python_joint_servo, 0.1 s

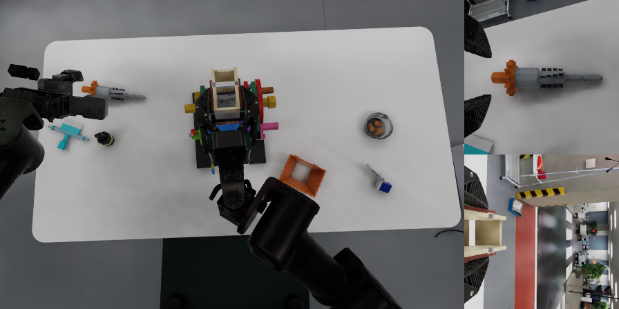R joints -13 -7 39 -125 -28 46 -53, 528 6 255, 96 5 -26, 5 -100 0, 64. L joints -59 57 -72 -80 -22 17 -49, 605 404 74, 46 7 -88, -88 19 -44, 51. Camera 284 -8 867, 17 1 -99, -3 -100 -1
right.servo_j([-0.229, -0.114, 0.687, -2.176, -0.482, 0.798, -0.924])
right.gripper.move(0.064)
left.servo_j([-1.023, 0.987, -1.254, -1.392, -0.383, 0.296, -0.854])
left.gripper.move(0.051)

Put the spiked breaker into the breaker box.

right.servo_j([-0.233, -0.129, 0.700, -2.157, -0.481, 0.769, -0.917])
right.gripper.move(0.051)
left.gripper.move(0.052)
